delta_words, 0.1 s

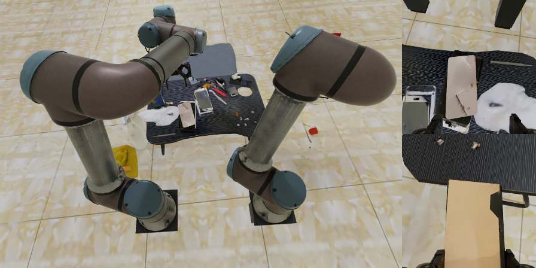R 415 891 684, -20 98 -4, -25 -1 97, 71. L -125 762 671, 6 94 -32, -97 -2 -23, 78. Camera 930, -2 87 49, 100 2 0

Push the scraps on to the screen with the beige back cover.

R right 8 down 40 near 4 ccw 1 close 10 L right 20 down 36 away 18 tipnear 6 ccw 1 tipright 1
